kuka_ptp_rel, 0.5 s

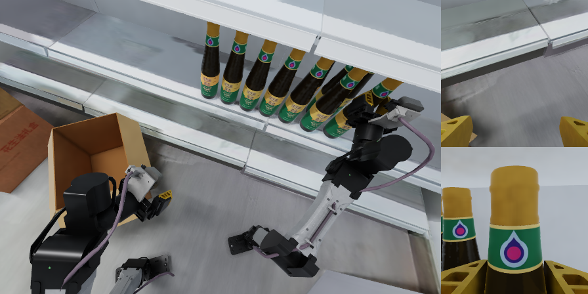R joints -54 79 95 5 -21 8, 287 -527 594, 80 -50 33, -52 -85 -1, 41. L joints -15 64 93 -71 31 24, 223 82 393, 49 -65 -58, -80 -60 1, 66. Camera 65 -6 905, 43 -20 -88, -23 -97 11

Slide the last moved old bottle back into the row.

R: PTP_REL {A1 -0.04, A2 -0.06, A3 0.13, A4 -0.19, A5 -0.04, A6 0.01}
R: GRIP(0.0)
L: GRIP(66.1)
